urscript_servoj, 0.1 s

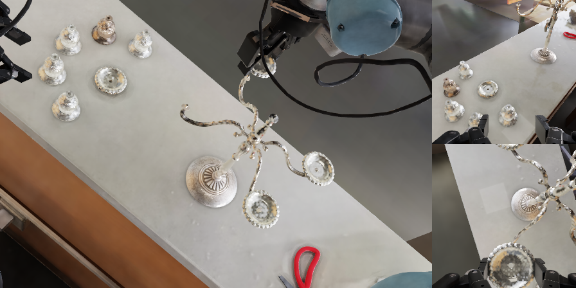R joints 96 -80 91 -101 -90 -40, 538 -228 238, -1 0 -100, -73 69 1, 60. L joints 53 -83 133 -180 -112 -155, 447 122 161, 24 -67 -71, -94 -34 0, 63. Camera 0 -1 847, 50 -25 -83, 15 -92 36
servoj([1.6817, -1.3957, 1.5898, -1.7598, -1.5692, -0.7000]) # right
rq_move(79) # right
servoj([0.9178, -1.4496, 2.3260, -3.1466, -1.9630, -2.7104]) # left
rq_move(73) # left

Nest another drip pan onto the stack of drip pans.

servoj([1.6817, -1.4088, 1.5404, -1.7036, -1.5694, -0.6986]) # right
rq_move(196) # right
rq_move(74) # left
